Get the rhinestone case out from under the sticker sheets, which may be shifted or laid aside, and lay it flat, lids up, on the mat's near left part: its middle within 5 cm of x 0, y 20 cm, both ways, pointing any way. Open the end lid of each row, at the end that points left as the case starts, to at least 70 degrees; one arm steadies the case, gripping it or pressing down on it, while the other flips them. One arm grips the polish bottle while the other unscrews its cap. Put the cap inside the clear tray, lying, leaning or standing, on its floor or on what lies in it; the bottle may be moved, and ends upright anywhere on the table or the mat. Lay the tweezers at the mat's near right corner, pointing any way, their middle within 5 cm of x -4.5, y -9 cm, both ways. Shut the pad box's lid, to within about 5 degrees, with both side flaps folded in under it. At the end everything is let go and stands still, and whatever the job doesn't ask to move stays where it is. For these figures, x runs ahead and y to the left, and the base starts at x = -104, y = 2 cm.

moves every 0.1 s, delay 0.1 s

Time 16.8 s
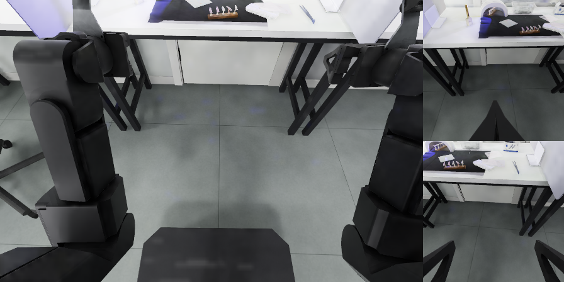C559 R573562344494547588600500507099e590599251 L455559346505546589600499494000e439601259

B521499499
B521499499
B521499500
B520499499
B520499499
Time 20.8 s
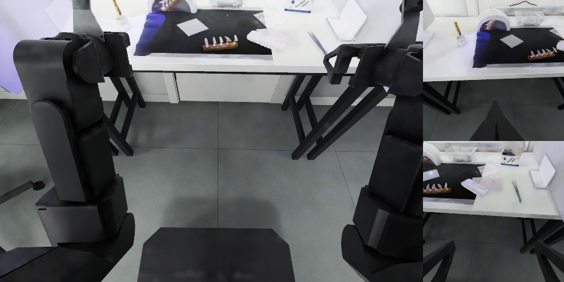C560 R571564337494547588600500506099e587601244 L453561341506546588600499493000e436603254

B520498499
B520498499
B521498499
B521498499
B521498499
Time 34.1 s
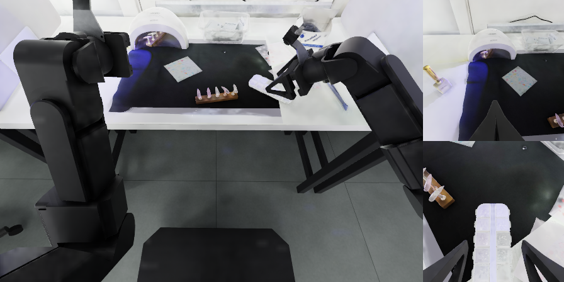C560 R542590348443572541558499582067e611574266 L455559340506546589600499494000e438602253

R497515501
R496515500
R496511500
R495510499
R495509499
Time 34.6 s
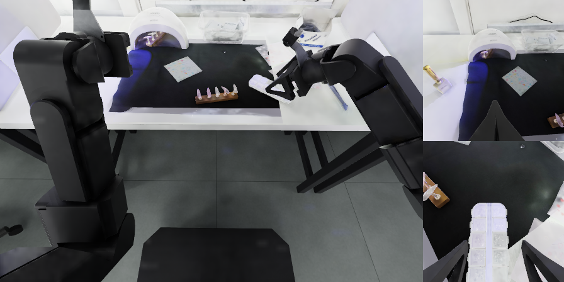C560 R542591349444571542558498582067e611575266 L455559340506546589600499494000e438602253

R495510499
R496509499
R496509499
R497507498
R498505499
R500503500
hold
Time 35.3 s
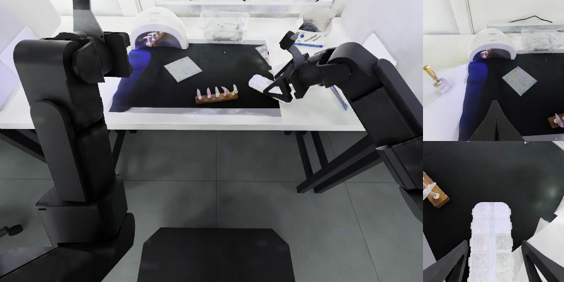C560 R541593349443572540558499582067e610575266 L455559340506546589600499494000e438602253

hold
hold
R498502498500501500477 L496505500499508500540
R497505497500501500477 L493511500498517501540
R496503496500499501487 L477518501497515505540
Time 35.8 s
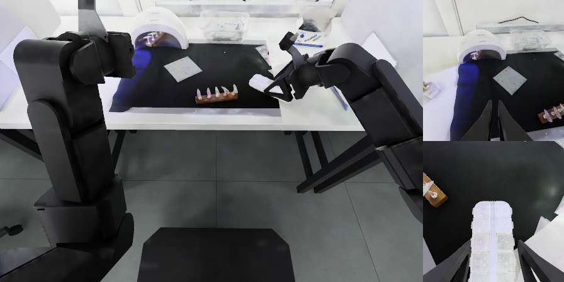C560 R541594349444572541558499581054e610576266 L458559339517545587598498482018e435601252

R498503496500499500492 L476521502496515505535
R494492490499500500492 L481521502496516504522e441477486
R489482483499500500492 L480520503496517504511e439472488
R487469483 L478523502495517507500
R489459490503497502490 L482522503495517504500
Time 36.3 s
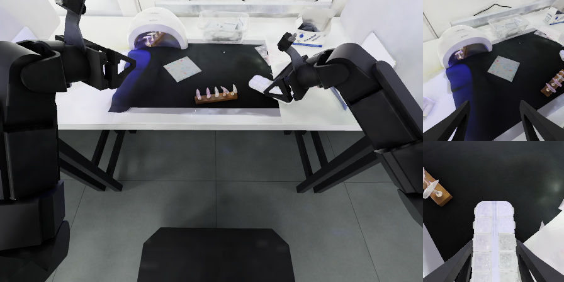C560 R540593346446574539559501581052e610576266 L452566339543549576587502450061e409592246

R486460497504495502490 L483522503495517504500
R482461502504494502490 L480520505495517505500
R470473502503491502490 L481519505496517504500
R461484499503488502490e490487525 L481514508497516503500
R457494498501487502490e488486526 L481514508496516503500
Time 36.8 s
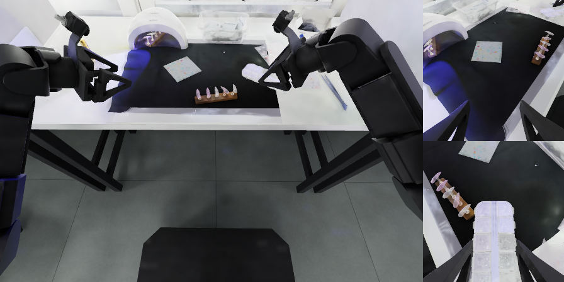C560 R531581344441572536552500585052e607574271 L449576337564555554563502422061e395581246

R464497501500488499490 L481514508496517503500
R463496502500488501490 L481513508497517503500
R461494502500488501490 L480514508497516503500
R462496502500489501490 L481514508496516503500
R463495503500489501490 L480514508496516504500
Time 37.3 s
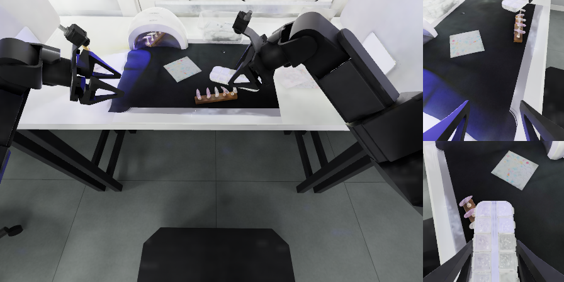C560 R512581343435572522532500595052e598570283 L445583337577558526530502405061e390570256

R464495503500489501490e477484525 L483508508497507503500
R463495503500489501490e476482525 L486503508498499502500
R465496503500488499490 L491499503e494491500
R463496502499489500490 L493498502e494491500
R462496503499489501490 L492497502
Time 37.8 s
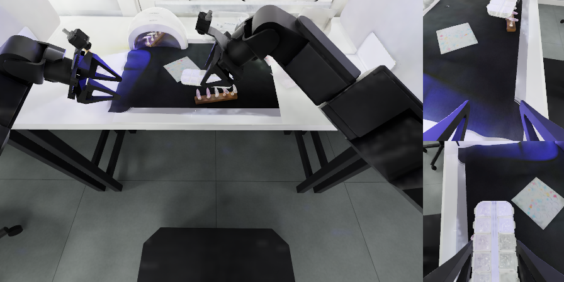C560 R493582343432573508511499599052e585565294 L442587338578560515519499402061e389564264

R463495503500489501490 L494494503
R464496505500490500490 L496494503
R464496504500490500490 L496497502
R465498504499490500490 L498499501
R467501505500490499490
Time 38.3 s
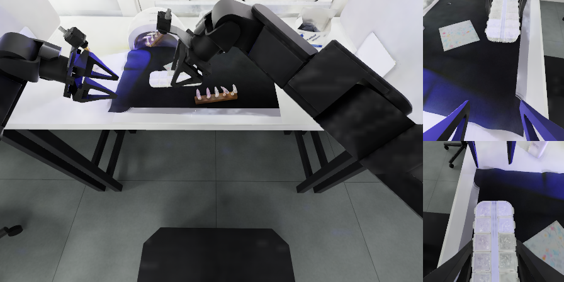C560 R474581342430571492489500599052e568558302 L440586339577561516520500402061e388562264

R472509507500494499490
R476514507500497499490 Le496494500
R484521504 Le496493500
R490520504 L498500500
R493515503 L501497501
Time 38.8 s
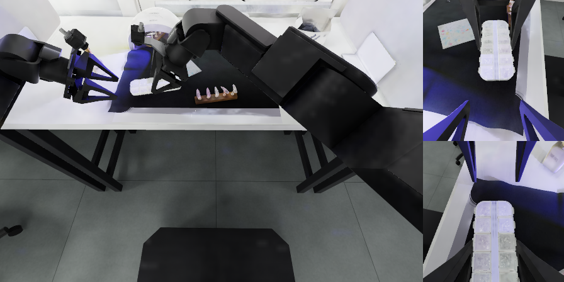C560 R461588343432572486480499598052e553553306 L440587339577562515520500402061e387561263

R496510502 L502498501
R498508501 L502499500
R499508501
R500508501e499493503
R499506500e499493503
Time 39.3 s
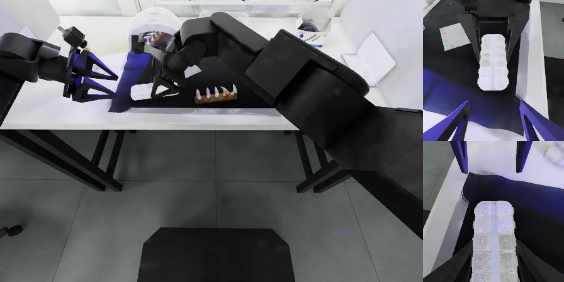C560 R459594343431571487480499598052e550552306 L440586339578561516520500402061e387560264

R505507502
R507507504 Le496493500
R509510505 Le496492500
R509511504 L498500499
R509511504499502497490
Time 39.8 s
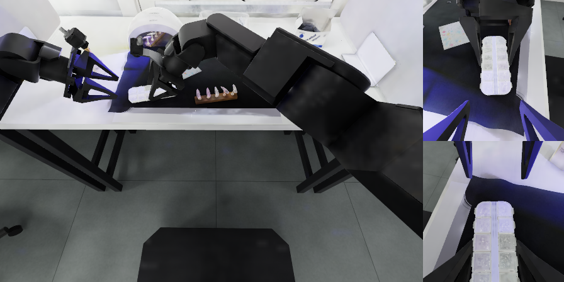C560 R458594342430570485478498597052e550551306 L440586339577562516520500402061e386559264

R508511503499502497490 L502499500
R509511503499502497490 L502500500
R509511503499502497490
R508511503499501498490
R508511503499501498490
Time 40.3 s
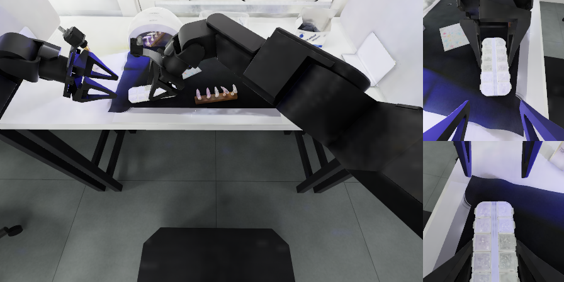C560 R458594342430570485478498597052e550551306 L440586339578561516520500402061e386559264

R509512503499502497490
R509512503499502496490
R508511502499502497490
R508511502499501497490
R508511501499501497490
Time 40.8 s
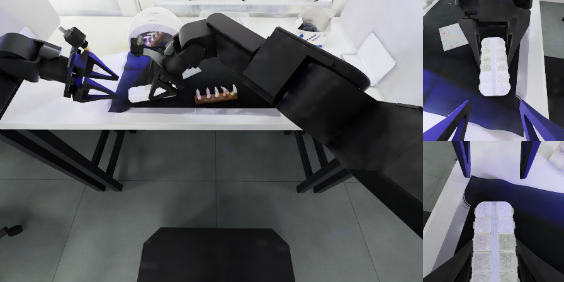C560 R458594343430570486478498598052e550551306 L440586339578561516520500402061e386559264

R508511502499501497490
R508511502499501497490
R508511502499501497490 L504509501500499500500
R508511502499501497490 L508516502500498500500
R508511502499502497490 L511514501499498497500
R508511502499502497490 L516518497498500497500
R508511501 L514517497
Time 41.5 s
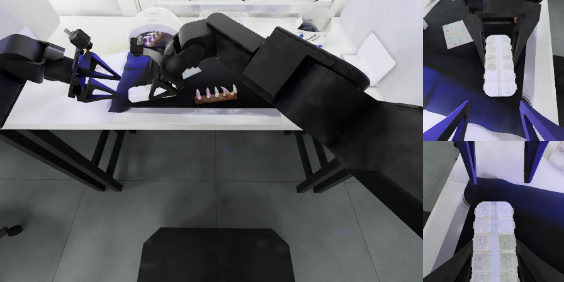C560 R458594343430570486478498598052e550551306 L441588341576563518522502402061e387561264

R508510501 L514513498e505507499
R508511501 L511511498e502503499
R508510501 L509511496
R508510501 L510508498
R508511500 L511507498
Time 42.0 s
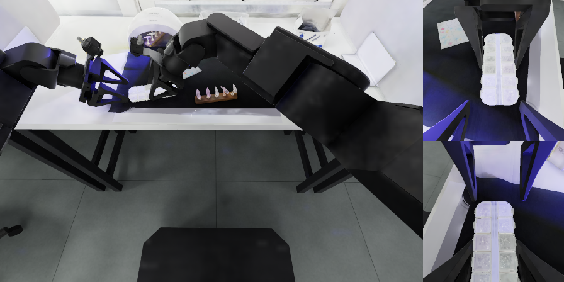C560 R458594343430570486478498598052e550551306 L444592342576562519523501403061e389563264

R508510501 L514507498
R508510500 L513506498
R508510500 L510506497e500501499
R508510500 L508505496e499500499
R507510500 L506506495
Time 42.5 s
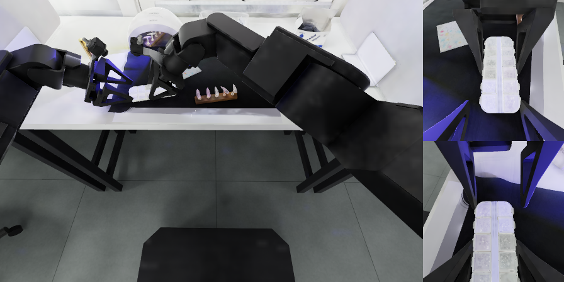C560 R458594343431571486479498598052e550551306 L447593342577561519523501403062e390564265

R507510500 L505505496
R507511500 L504503497
R507510500 L504501499
R507511500 L504502499
R507511500 L503502499
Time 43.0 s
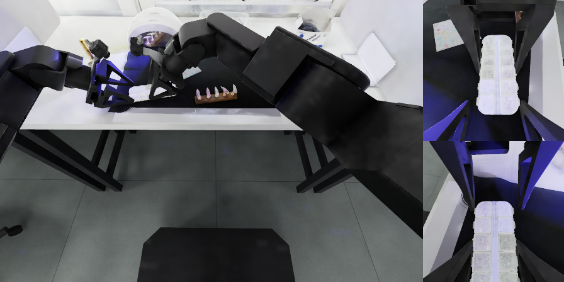C560 R458594343431571486479498598052e550551306 L448593342577561518522501403062e390563265

R508511500 L501502499
R507510500 L500502499
R507510500 L500502499
R507510500 L500502499
R507510500
R507511500
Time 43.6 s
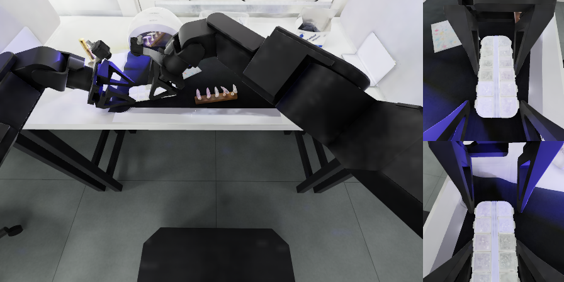C560 R458594343431571486479498598052e550551306 L448594341577561518522501403062e390564265

R507510500
R507510500 L501501499500500500495
R507510500 L503502498500501500495
R507510500 L503502498500501500495
R507510500 L502500500500501500495
R507511500 L501499500500500500495
R507511500 L500499501500500500495
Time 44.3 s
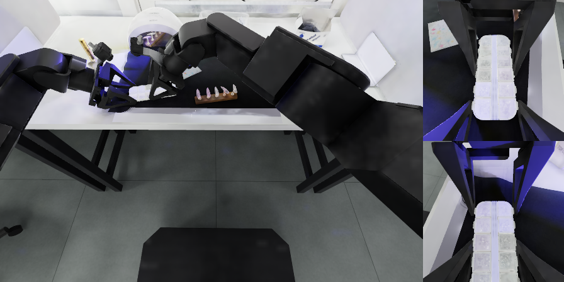C560 R458594343431571486479498598052e550551306 L449595341577561517522500402054e390564265

R507510500 L500496500500500500495
R507510500 L500493500500500500495
R507510500 L500491499501501500495
R507510500 L501489500502501501508
R507511500 L501490500e493488502
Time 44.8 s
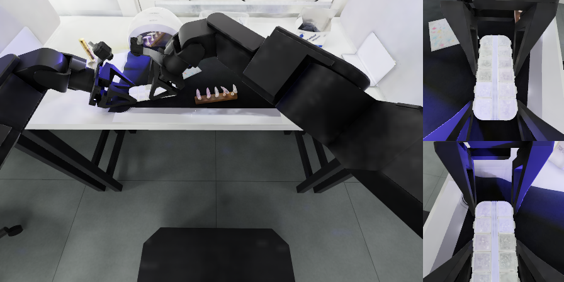C560 R458594343431571486479498598052e550551306 L449595341577562517523499403051e390564265

R507511500 L502491499e494489502
R507511500 L501493499502503501500
R507510501 L501492499502503501500
R507511501 L501492500502503500500
R507510501 L501493500
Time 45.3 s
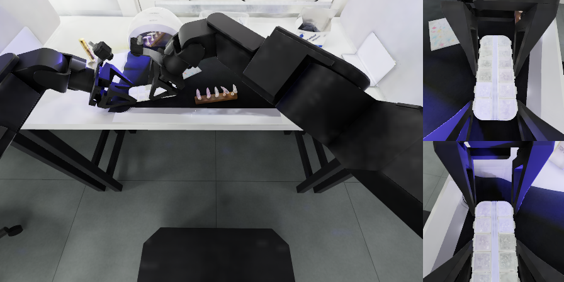C560 R458594343431571486478499598052e550551306 L449594341577562517523498403052e389562265

R507511501 L501494500
R507510501 L500494500
R507511501 L500495500
R507510501 L501496500
R507510501 L501497500
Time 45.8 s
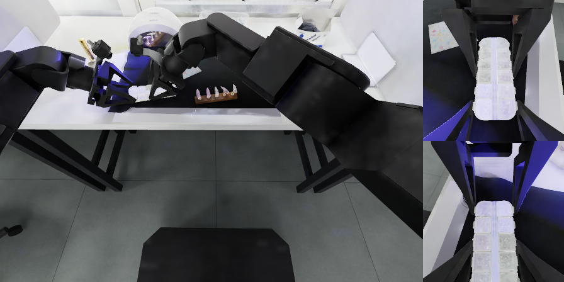C560 R458594343431571485478499598052e550551306 L449593341577561517522499402051e388561265

R507511501
R507510501
R507510501 L499502500
R507510501 L499502500
R507510501 L499502500
R507510501 L499502500
R507510501 L499502500
R507510501 L499502500
R507510501
R507510501 L499498501499499500490
R507510501 L499494501
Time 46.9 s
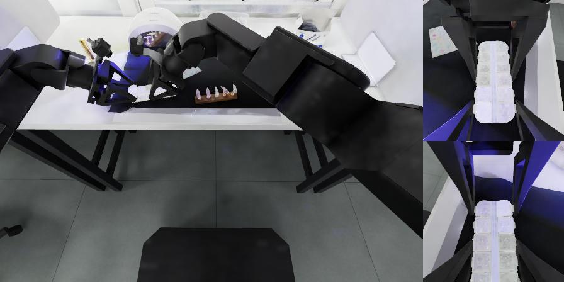C560 R458594343431571485478499598052e550551306 L450592341578561517521500402049e388561265

R507510501 L499493500500500501462
R507510500 L499492500501500501469
R507510500 L497491503501499501482
R507510499 L498494501
R507510500 L499493500
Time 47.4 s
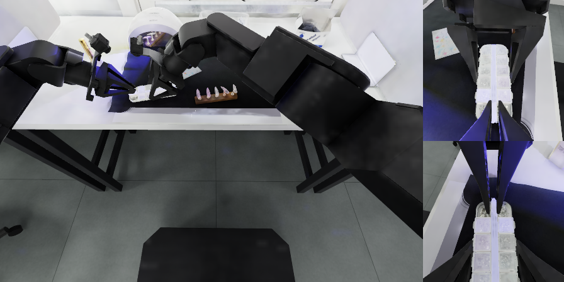C560 R458594343431571486478498598052e550550306 L450590341577561517522499403009e387559266

R507510500e504497501 L498492500
R503502500e502495502 L499480501
R500495499 L500470501e489477502
R500495500 L498475502e491480502
R499495500 L496487502
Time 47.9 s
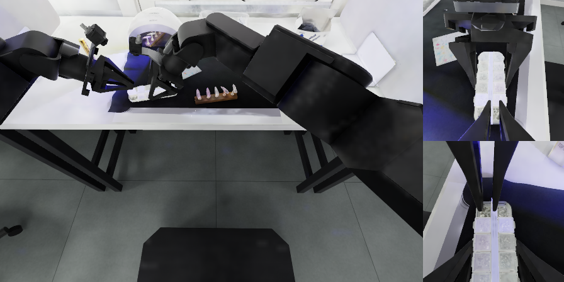C560 R458594343432572486480500598052e550549307 L450584340578561515521498402010e385555266

R499495500 L499497501
R499495500 L500498501
R499495500 L499497502
R499495500 L499498502
R499495500 L499498502
R498496500 L499498502
R499497500 L499498501
R499498500
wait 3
R499499500500499501540 L490496505502493497538
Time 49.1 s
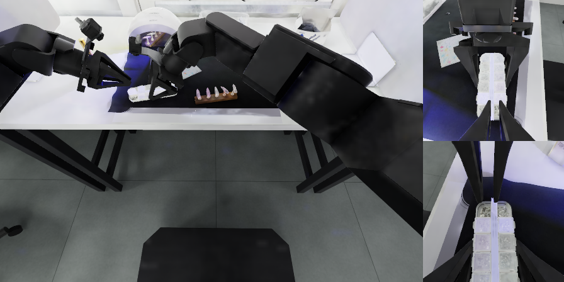C560 R458594343432572486480500598052e550549307 L450583340577562516521499402010e384553265

R499499499500499501540 L480493509505486494538
R505485503500501500539 L470494507506483494526
R508470504500501500518 L471503501503484494507
R510461504501499503506 L474501502503484494500
R513459507502500503500 L474501504504484494500
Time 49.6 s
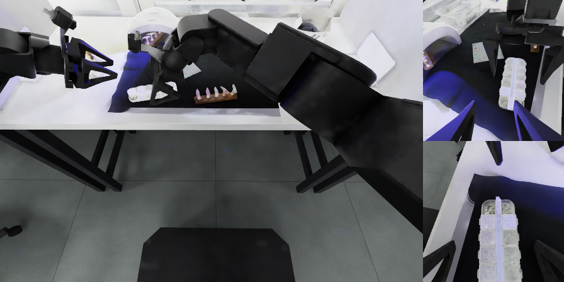C560 R461588342434573484479502598098e553549307 L438576347576549543548504412046e381557256

R519468510502505503500 L474505503504484495500
R523476511502510503500 L474507503504484494500
R530484511502513503500 L475509502504484494500
R533492508502514504500e543515490 L474512503503484495500
R534497506501514504500 L475515503504485494500
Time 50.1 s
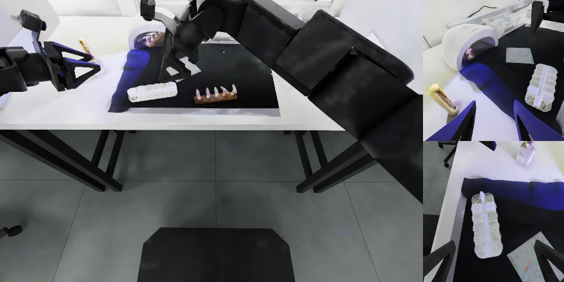C560 R471578349432573498496499600098e565548307 L426577351565536566570504429046e379561246

R535496507501513503500 L477516504504484493500
R533493509502514503500 L477519504503484492500
R533492510502515503500 L481521503503485492500
R534494509502515502500 L489517501501491495500
R535495510502515502500 L499513497499497498500
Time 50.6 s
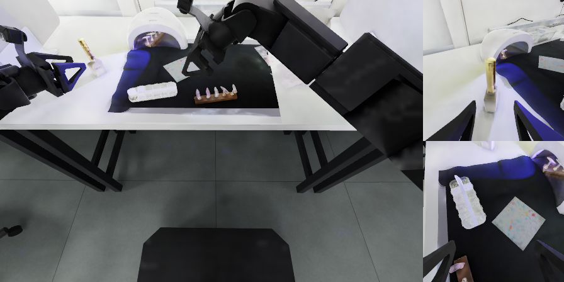C560 R488577354432571518524498597098e582555301 L413580355548523585587501451046e381567239

R534495510502514503500 L501509497
R536495511503515502500 L501509497
R536495512503516502500 L502511497
R535495510502515502500e518514483 L502511497
R535495511502515502500e515514483 L502508497
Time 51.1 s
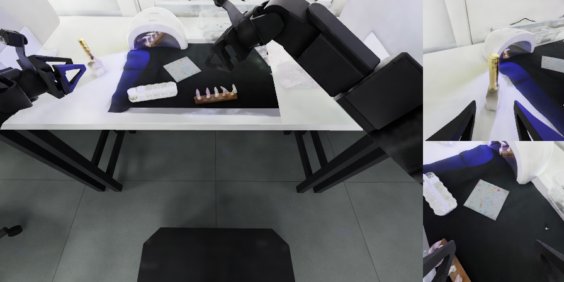C560 R505576361439569538550496587098e593560293 L413581355547523585588500452046e382569238

R535494511502515503500 L500504498
R537495512502516502500
R538495513502516502500
R536495511502515502500
R536496512502516501500
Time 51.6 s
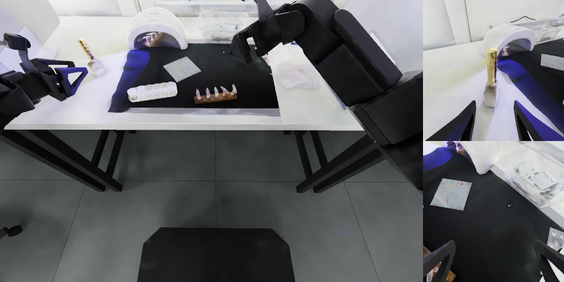C560 R522575367450567555572497569098e599564287 L413583355547523585588499452046e382569237

R537496512502516501500
R536495512502516501500
R538496512502516501500
R537496512502516502500
R538496512502516501500
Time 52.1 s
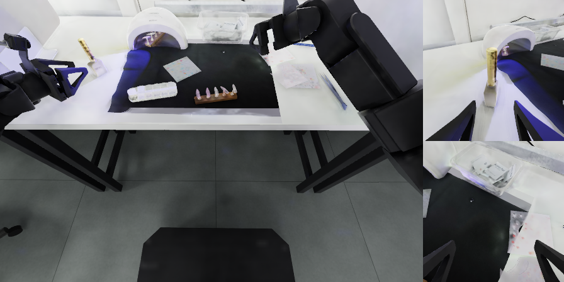C560 R539573373467565568589497546098e602566284 L413583355547523585588499452046e382569237

R538496512502516501500
R539497512502516501500e501507494
R540499513502517501500e500507495
R538501513501517502500
R537502514500516501500
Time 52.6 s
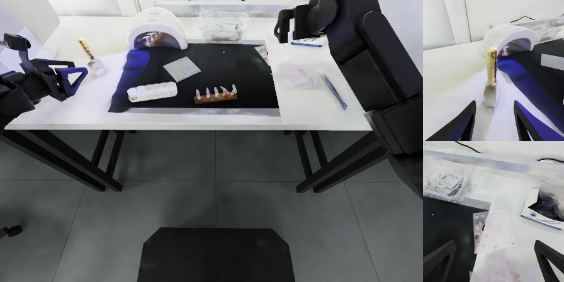C560 R556571379487562577598498519098e604567281 L413583355547523585588499452046e382569237

R536500514501516502500
R531501513501514502500
R524500511500510501500
R513499508500506501500
R511496508501505501500
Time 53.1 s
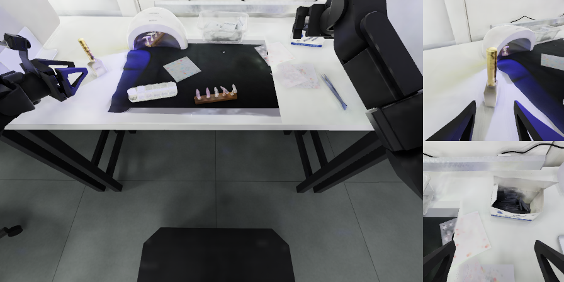C560 R570572383503563578600499498098e604567281 L413583354547523585588499452046e382569237

R510496507502506501500
R511497507501506501500
R508498507501504501500
R508497507501504501500
R509497507501505501500
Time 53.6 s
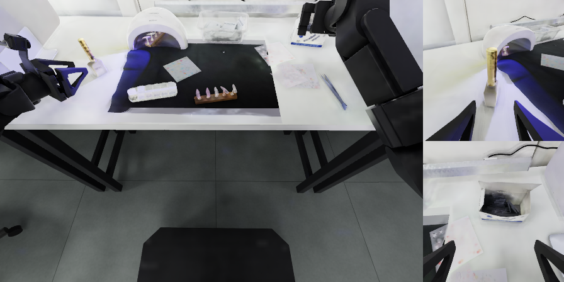C560 R575572384508562578600499490098e604566282 L413583354547523585588499452046e382569237

R508497507501505501500
R507497506501504501500
R504498505
R503498504
R501497504
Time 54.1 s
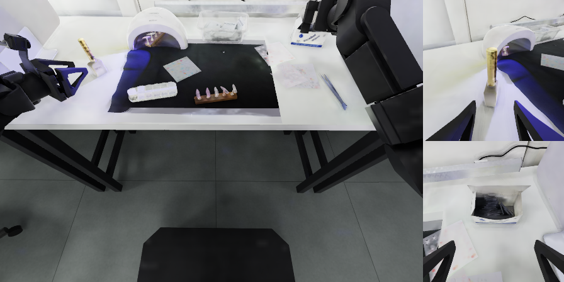C560 R578572385512562577599500485098e603566283 L413583354547523585588499452046e382569237

R501497504
R501497504
R501498503
R500498502
hold
hold
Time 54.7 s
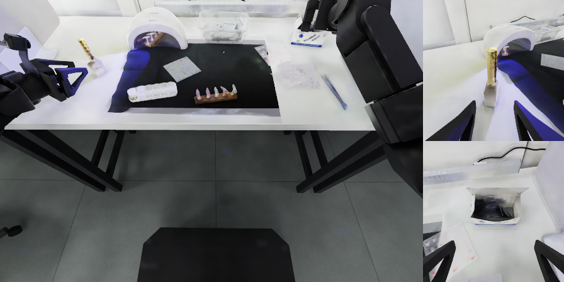C560 R578571386512562578599500484098e602566284 L413583354547523585588499452046e382569237

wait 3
R502502512
R505504524
R508507530
R509509527
R508510516498502501500
R506511513498502501500
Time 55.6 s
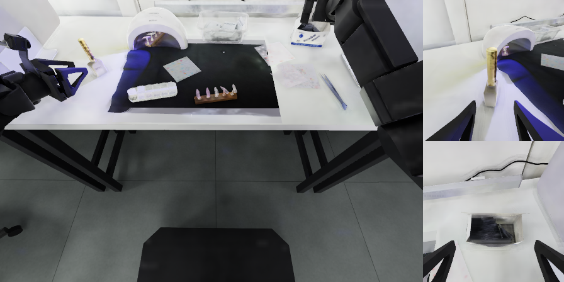C560 R581571397513560579599500484098e599562289 L413583354547523585588499452046e382569237

R503510513
R502509514
R502506509
R502509505
R501510503
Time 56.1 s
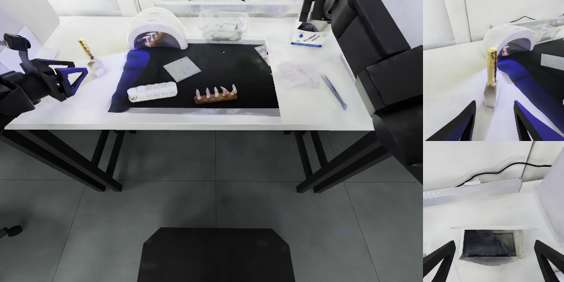C560 R583574403514560578598499482098e596559293 L413583354547523585588499452046e382569237

R500511503
R499509504
R499508504
R499508504
R500505502
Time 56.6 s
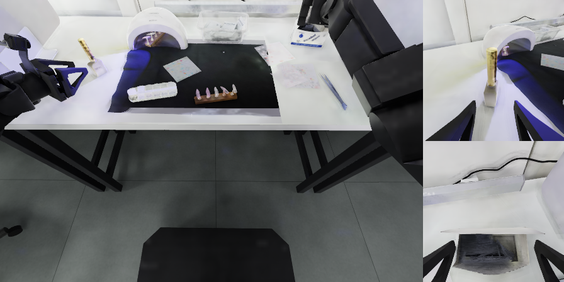C560 R583578406515561578598499482098e594558293 L413583354547523585588499452046e382569237

R500503500
hold
hold
hold
R499501500499500501469
